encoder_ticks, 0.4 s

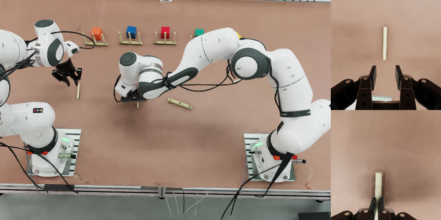R joints 38 57 40 -83 -42 124 -97, 254 138 19, 0 -1 -100, -11 99 -1, 8. L joints 11 -19 -25 -165 -16 136 -6, 287 453 107, -19 -1 -98, 11 -99 -1, 36. Camera -315 0 1169, 40 -1 -91, 2 -100 2
2485,2697,2508,1101,1574,3458,946,8,2169,1827,1766,172,1865,3591,1979,36

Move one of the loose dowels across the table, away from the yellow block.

2495,2704,2502,1114,1574,3468,947,0,2169,1827,1766,172,1865,3591,1979,36
